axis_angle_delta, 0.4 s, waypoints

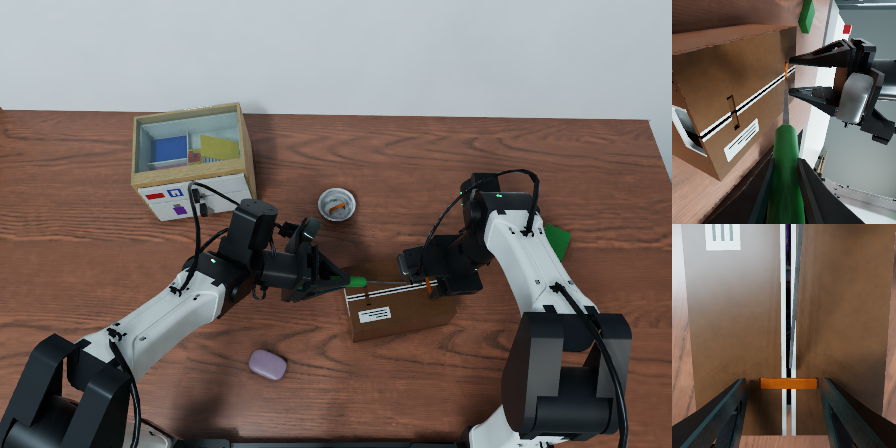R 298 -198 106, -7 32 -94, 98 20 0, 49. L 277 -33 167, 1 -90 -43, 8 -42 90, 16. Camera 18 -35 879, 46 1 -89, 2 -100 -1

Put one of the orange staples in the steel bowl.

right position: -0.1 -0.3 -1.2; rotation: -0.45 0.89 0.00 2.4; gripper: 5.0
left position: 0.0 0.0 -0.1; rotation: 0.62 0.75 0.25 0.4; gripper: 0.0
